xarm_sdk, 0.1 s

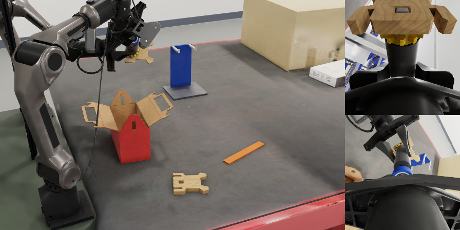R 296 -20 340, 38 70 -61, 66 25 70, 40. L 316 64 288, 76 -63 16, 22 48 85, 38. Camera -63 -1136 692, 35 81 -47, 92 -40 0
right.set_servo_cartesian([296.2, -19.8, 339.5, 130.7, -21.7, 134.1])
right.set_gripper_position(392)
left.set_servo_cartesian([315.9, 63.7, 288.2, 79.0, 30.0, 44.6])
left.set_gripper_position(377)

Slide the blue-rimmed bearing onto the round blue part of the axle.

right.set_servo_cartesian([297.7, -15.8, 337.3, 130.7, -21.2, 134.1])
right.set_gripper_position(272)
left.set_servo_cartesian([315.9, 63.7, 288.4, 79.0, 29.9, 44.5])
left.set_gripper_position(244)
